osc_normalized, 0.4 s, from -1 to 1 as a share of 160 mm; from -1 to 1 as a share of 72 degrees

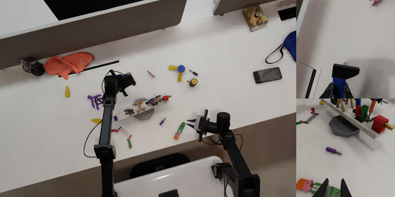R 292 -204 110, 45 78 -44, 87 -50 -1, 16. L 639 74 55, 57 -46 -69, -82 -24 -52, 14. Camera 277 27 1353, 16 -4 -99, -26 -97 0

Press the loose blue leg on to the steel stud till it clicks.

[0.006, 0.039, -0.008, 0.006, 0.049, -0.026, 0.64, -0.020, 0.014, 0.035, -0.026, 0.027, 0.032, 1.00]
